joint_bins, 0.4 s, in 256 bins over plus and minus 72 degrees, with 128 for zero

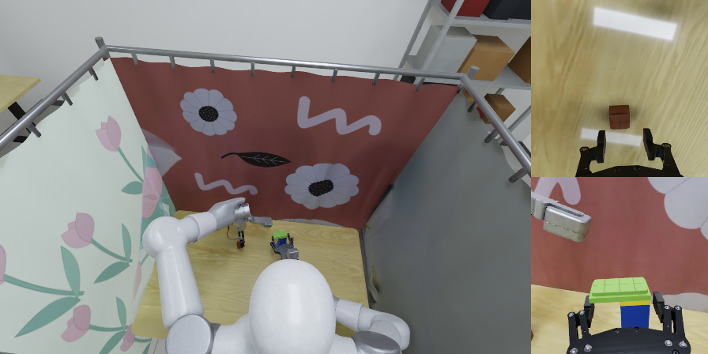R joints 30 26 -86 -86 34 -24 -51, 480 6 129, 95 32 1, 32 -95 1, 70. L joints -95 27 128 -73 -56 44 -41, 476 195 80, 1 0 -100, -95 -31 -1, 45. Camera -62 60 1230, 63 4 -77, 10 -99 3

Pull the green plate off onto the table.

128 130 128 127 129 127 129 167 120 111 116 132 123 148 121 167
